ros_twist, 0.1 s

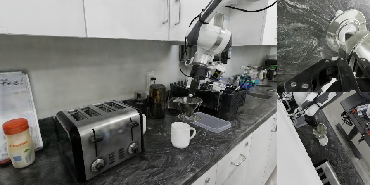R 560 -95 180, 0 47 -88, -48 77 41, 13. Camera 173 513 390, 76 -60 -24, -63 -78 -3

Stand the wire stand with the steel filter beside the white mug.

twist: {linear: {x: 0.006, y: -0.084, z: -0.009}, angular: {x: 0.00, y: 0.00, z: 0.00}}
gripper: {position: 0.000}
